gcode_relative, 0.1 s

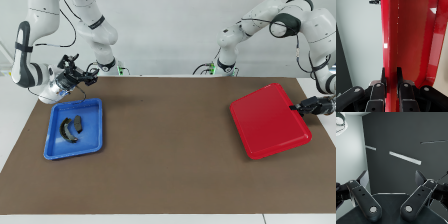R 452 -316 368, 2 78 62, 0 -62 78, 88. L 547 546 197, 12 -99 0, 0 0 -100, 15. Camera 1053 -28 861, -59 3 -80, 2 100 2

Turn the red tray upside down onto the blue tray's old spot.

T1 G91 G1 X0.0 Y0.0 Z0.0 A0.0 B0.0 C0.0 S87.6
T2 G91 G1 X0.2 Y-0.5 Z-0.1 A0.0 B0.0 C0.0 S0.0
